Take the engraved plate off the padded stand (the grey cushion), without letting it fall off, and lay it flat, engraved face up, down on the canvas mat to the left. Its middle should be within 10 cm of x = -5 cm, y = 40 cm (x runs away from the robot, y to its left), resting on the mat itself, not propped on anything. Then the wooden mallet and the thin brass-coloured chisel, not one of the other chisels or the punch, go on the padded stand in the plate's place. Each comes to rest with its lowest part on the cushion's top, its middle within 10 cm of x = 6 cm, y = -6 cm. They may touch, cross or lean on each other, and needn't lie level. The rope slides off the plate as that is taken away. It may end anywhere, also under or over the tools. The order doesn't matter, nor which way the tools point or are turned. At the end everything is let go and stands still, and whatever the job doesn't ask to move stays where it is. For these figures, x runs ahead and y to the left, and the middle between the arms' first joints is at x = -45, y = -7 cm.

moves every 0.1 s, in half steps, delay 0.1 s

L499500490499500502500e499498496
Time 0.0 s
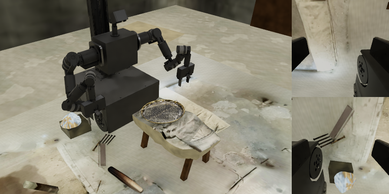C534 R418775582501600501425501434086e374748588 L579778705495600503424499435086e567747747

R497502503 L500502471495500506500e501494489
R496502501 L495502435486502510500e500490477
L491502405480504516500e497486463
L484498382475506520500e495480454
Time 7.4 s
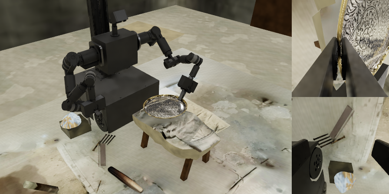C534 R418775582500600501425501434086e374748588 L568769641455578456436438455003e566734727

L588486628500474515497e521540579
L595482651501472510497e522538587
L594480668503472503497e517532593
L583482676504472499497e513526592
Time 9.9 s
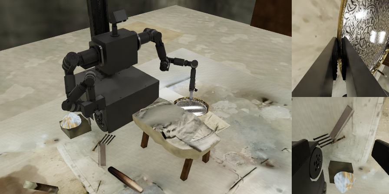C534 R418775582500600501425501434086e374748588 L602839735492577437490436424004e544763784

L478566567510492499497e473504523
L490524528e490502509
L499502504
hold
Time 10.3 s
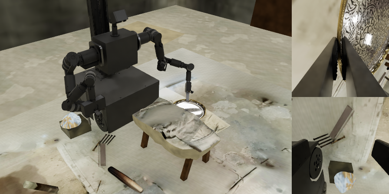C534 R418775582500600501425501434086e374748588 L599847743494580440493440421004e540763787

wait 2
L498506501
L498510501
L498512501
L500510500
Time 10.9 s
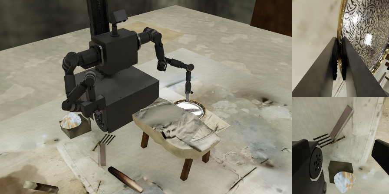C534 R418775582500600501425501434086e374748588 L598849743494580440493439421004e540763787

L500508500
L498508501
L498506501
L500504500
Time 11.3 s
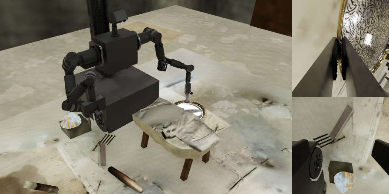C534 R418775582500600501425501434086e374748588 L598851743494580440493439421004e540763787

L500504500
L499506502
L499504502
L498504501
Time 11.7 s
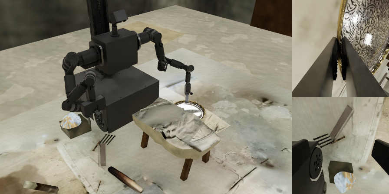C534 R418775582500600501425501434086e374748588 L598852743494580440493439421004e541763786

L498504501
L498504501
hold
L499502502
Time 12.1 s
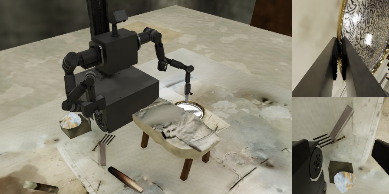C534 R418775582500600501425501434086e374748588 L598852743494579439493439421004e541763786

L497504503
L497504503
L497504503
L497504505
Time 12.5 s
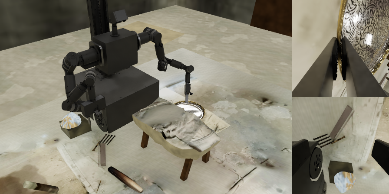C534 R418775582500600501425501434086e374748588 L598853743495579439493439421003e541763786

L497502503
hold
hold
hold
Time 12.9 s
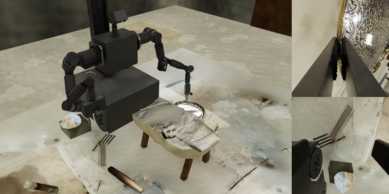C534 R418775582500600501425501434086e374748588 L598853744495579439493439421003e540763787

hold
L499498498500502500521
L500496494500502500521
L501486502500500500509
L500480513
L501478516
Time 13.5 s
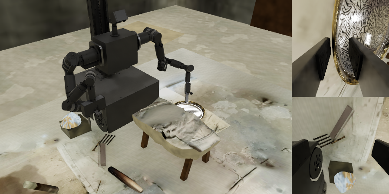C534 R418775582500600501425501434086e374748588 L598851744494579439492439421023e540763787

L501478516
L501478516
L501488510
L501488510
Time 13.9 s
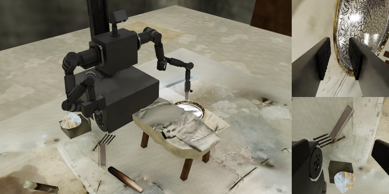C534 R418775582500600501425501434086e374748588 L598846747494579439492439421023e538763789

L500480515
L501476516
L501478516
L501478516
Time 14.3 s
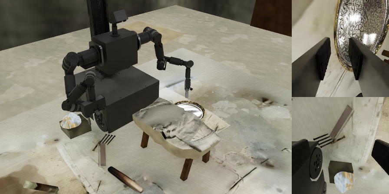C534 R418775582500600501425501434086e374748588 L598842749494579439492439421023e538763791

L501486510
L501496504
hold
hold
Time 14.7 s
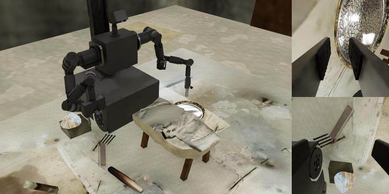C534 R418775582500600501425501434086e374748588 L598840751494579439492439421023e537762793

hold
R502500501e502500499
R511504501e502498499
R522510498501504498500e501498498
R532516497501506496500e501496498
R542522494499506496500e503494495
R550528492499508496500e505494494
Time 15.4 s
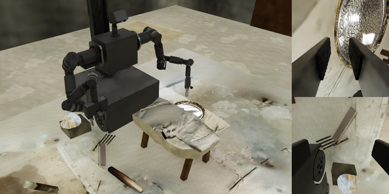C534 R423778582502600502424503435086e374748588 L598840751494579439492439421023e537762793

R557532489498510494500e505492494
R563540486498512492500e505492494
R563546479496512493500e505492494
R565552474494512493500e507490494
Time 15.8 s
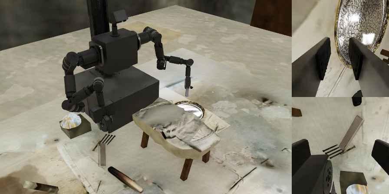C534 R437787579508600500419506442086e375746586 L598840751494579439492439421023e537762793

R566556468491512492500e507490494
R564562462491512490500e507490494
R562566455489512491500e507490494
R557568448485510490500e508490493
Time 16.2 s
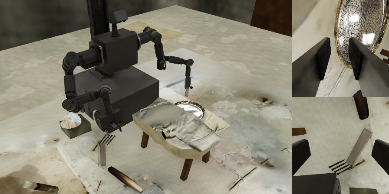C534 R450799572513599493415508449086e376744585 L598840751494579439492439421023e537762793

R552570443483508491500e507490494
R544570439483506491500e508490493
R539568434480502489500e507490494
R531566430480500489500e507492494
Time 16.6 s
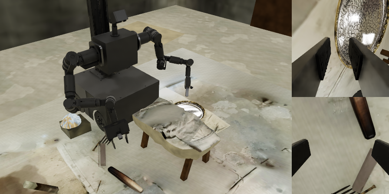C534 R461814560520596480412508452086e378742584 L598840751494579439492439421023e537762793

R527562429480498489500e507492496
R521556431480494489500e509492495
R516550435481492491500e507494496
R511544438481490491500e508494498
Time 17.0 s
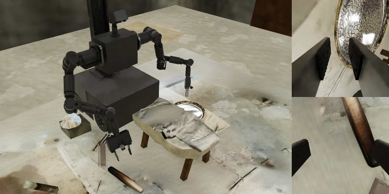C534 R466828543529589466415508448086e380740583 L598840751494579439492439421024e537762793

R509540445481486493500e508496498
R504536449484484494500e508496498
R502530458486482494500e505496496
R497526463488482495500e503496497
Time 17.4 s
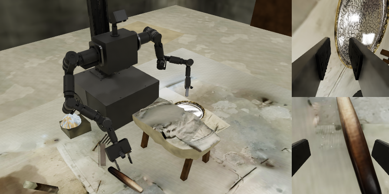C534 R468835534537583459421506439086e381739582 L598840751494579439492439421024e537762793

R495524470491482498500e506498498
R495522476491482498500e506498498
R493518483494484500500e504498499
R492514486496484501500e502498499
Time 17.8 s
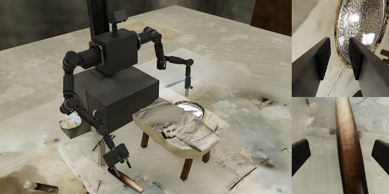C534 R467840528544580459429502429086e382739582 L598840751494579439492439421024e537762793

R493512490498488499500e502500499
R494510493498490501500e502500499
R494508495499492502500e502500499
R497504497e502500499
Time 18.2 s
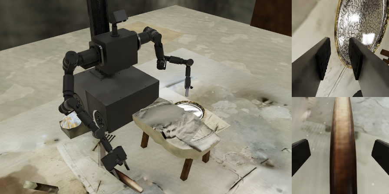C534 R465842525547579461436500423086e382739582 L598840751494579439492439421024e537762793

Re499500498
hold
hold
hold
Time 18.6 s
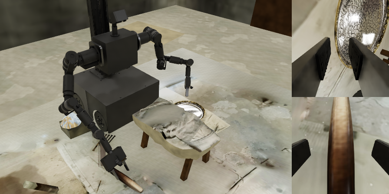C534 R464843525547579462436500423086e382739582 L598840751494579439492439421024e537762793

hold
R502508499499500498488
R502514499499500498488
R502516501500498500495
R502514499
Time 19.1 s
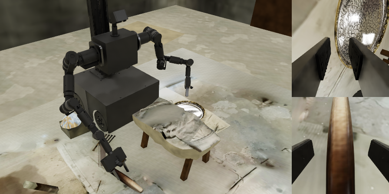C534 R465844524548579461437500423075e384740583 L598840751494579439492439421024e537762793

R502512499
R502510499
R502510501
R502510501
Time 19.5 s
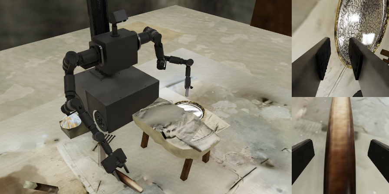C534 R465846524548579461437500422075e387742585 L598840751494579439492439421024e537762793

R502510499
R502508499
R500506500
R500506500
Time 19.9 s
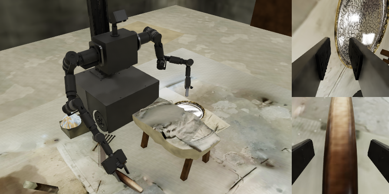C534 R466848524548579461437500422075e389743587 L598840751494579439492439421024e537762793

R500506500
R502506501
R502504501
R501504502
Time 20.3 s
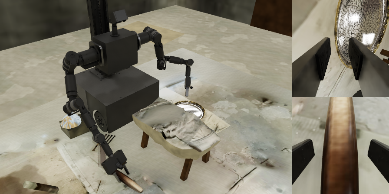C534 R466849524548579461437500422075e390744588 L598840751494579439492439421024e537762793

R500504500
R502506499
R502506499
R502504499
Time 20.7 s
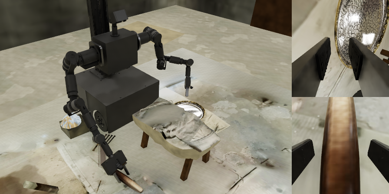C534 R466850524548579461437500422075e392744589 L598840751494579439492439421024e537762793

R500504500
R500506500
R500506500
hold
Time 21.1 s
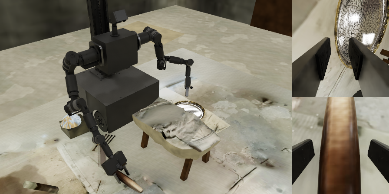C534 R466851523548579461437500422075e393745590 L598840751494579439492439421024e537762793

hold
hold
hold
hold
R502500499500500500460
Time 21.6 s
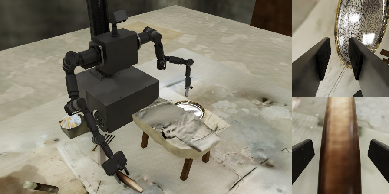C534 R466851523548579461437500422075e394745590 L598840751494579439492439421024e537762793

R502500499500500500460
R500500500500500500460
R500500500500500500460
R500500500500500500460
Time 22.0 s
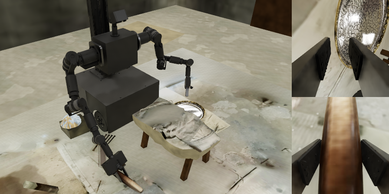C534 R466852524548579462437501422049e394745590 L598840751494579439492439421024e537762793

R500500500500500500460
R502488499
R503476497
R502470493
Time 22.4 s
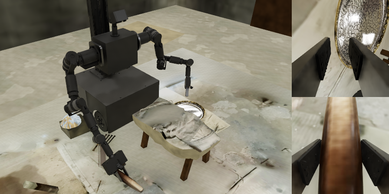C534 R466851525548579462437501422049e393744589 L598840751494579439492439421024e537762793

R502474491
R501486496
R499494496
hold
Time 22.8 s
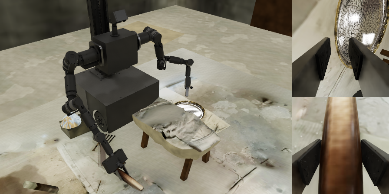C534 R467847524548579462437501423049e389741585 L598840751494579439492439421024e537762793

hold
hold
R506496500e502498499
R518484499498502501490e506496498
R534468496496504499490e508494498
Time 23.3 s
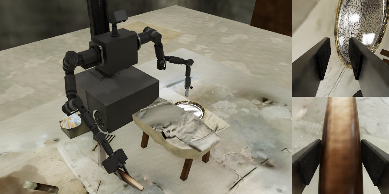C534 R467845523547579460437499423049e390740585 L598840751494579439492439421024e537762793

R551454497496506495490e512490497
R563438496494504495490e515486495
R571422500493504498490e517484495
R577410506497506497490e517482495
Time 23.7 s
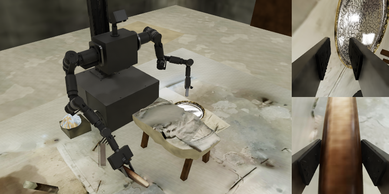C534 R478835522547576456434498425049e392738584 L598840751494579439492439421024e537762793

R579398512497502497490e519480494
R577386519e519480492
R568380526e519480494
R564372533502498499490e519480494
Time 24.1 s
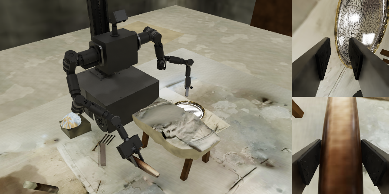C534 R494812525548575454433497426049e396734583 L598840751494579439492439421024e537762793

R555368538502494499490e519480494
R544366541502492499490e517482495
R531370543502490499490e518482497
R521376542504490501490e518484497
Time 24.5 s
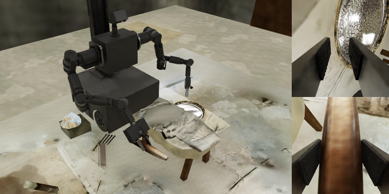C534 R504785533550576457437498422049e400730582 L598840751494579439492439421024e537762793

R510386541502488501490e516486499
R503398539502488499490e512490499
R495414533502488499490e510490499
R493430527502490499490e508492500
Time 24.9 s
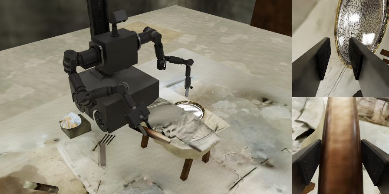C534 R505762541552577463444498417049e403727581 L598840751494579439492439421024e537762793

R496450520502492499490e508494500
R497472511e504496501
R499490504e502500499
hold
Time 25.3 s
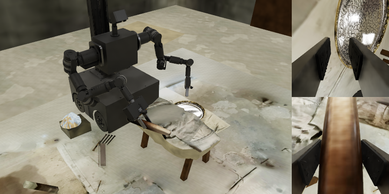C534 R504753545554577466448499415049e404726581 L598840751494579439492439421024e537762793

hold
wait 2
R522512525498496501490e513502509
R577542590496486501490e545508531
R631570674494476502490e579514562
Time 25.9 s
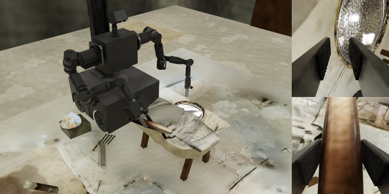C534 R509755549555577466450498413049e407727584 L598840751494579439492439421024e537762793

R653580743493466498490e597514588
R641570771492460494490e590512599
R604550745492464494490e573508593
R559526664494476495490e544504564
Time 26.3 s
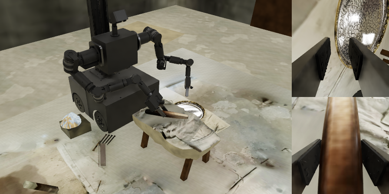C534 R537770599563574477472494404049e424729599 L598840751494579439492439421024e537762793

R521510565499490496490e516502525
R505502511
hold
hold
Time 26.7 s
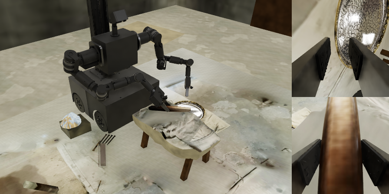C534 R542773613566573481479493402049e428730606 L598840751494579439492439421024e537762793

hold
hold
hold
R498504501
R498506501
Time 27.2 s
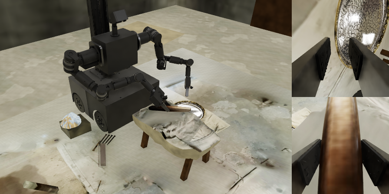C534 R542773613566573481479494402049e428730606 L598840751494579439492439421024e537762793

R498508501
R500508500
R500506500
R499506502
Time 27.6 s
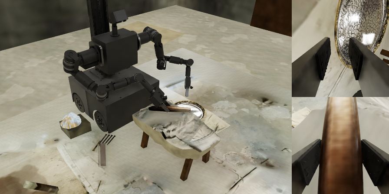C534 R542775614566573481480494402049e428731606 L598840751494579439492439421024e537762793

R499506502
R500504500
R500502500
R500504500e500508508
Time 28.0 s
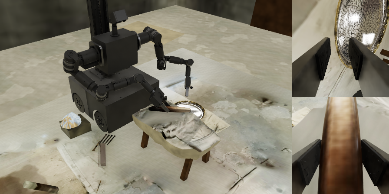C534 R542775614566573482480494402049e428732607 L598840751494579439492439421024e537762793

R498506501e498510509
R498504501
R498504499
R498504499
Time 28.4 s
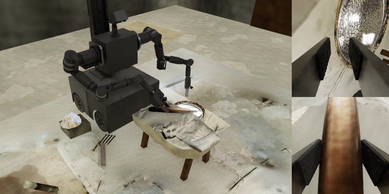C534 R542776614566573481479494402049e427733607 L598840751494579439492439421024e537762793

R498504499
R498504499
R498504501
R498502501
